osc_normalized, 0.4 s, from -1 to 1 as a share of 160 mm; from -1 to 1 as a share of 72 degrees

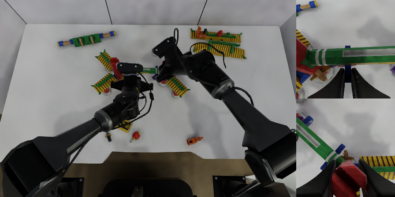R 429 -60 129, 39 31 -87, 64 -77 2, 30. L 404 55 87, 68 0 -73, -5 -100 -4, 8. Camera 121 4 750, 29 0 -96, 0 -100 0

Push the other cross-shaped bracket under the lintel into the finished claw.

[0.001, 0.000, 0.000, -0.001, -0.002, 0.001, 1.00, 0.010, 0.041, 0.016, 0.008, -0.004, 0.004, 1.00]
